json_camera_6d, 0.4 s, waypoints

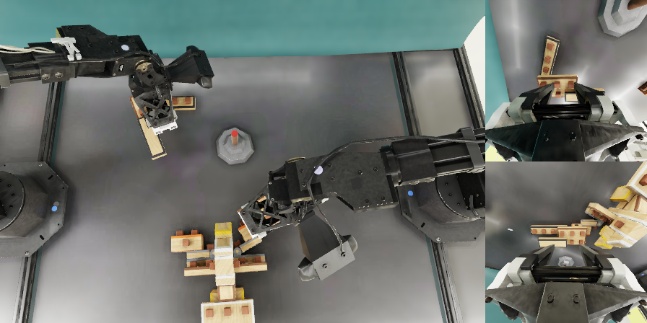R 67 87 576, 0 30 95, -87 47 -15, 60. L -185 -109 687, -10 27 96, 39 90 -21, 45. Camera 704, 1 -29 -96
{"right": {"position": [0.067, 0.087, 0.576], "rotation": [0.492, 0.830, -0.262, -0.871, 0.470, -0.146], "gripper": 0.060}, "left": {"position": [-0.185, -0.109, 0.687], "rotation": [0.917, -0.349, 0.195, 0.387, 0.898, -0.210], "gripper": 0.045}}

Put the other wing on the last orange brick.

{"right": {"position": [0.067, 0.087, 0.576], "rotation": [0.494, 0.829, -0.263, -0.869, 0.473, -0.142], "gripper": 0.061}, "left": {"position": [-0.153, -0.125, 0.672], "rotation": [0.974, 0.216, 0.069, -0.194, 0.951, -0.239], "gripper": 0.000}}
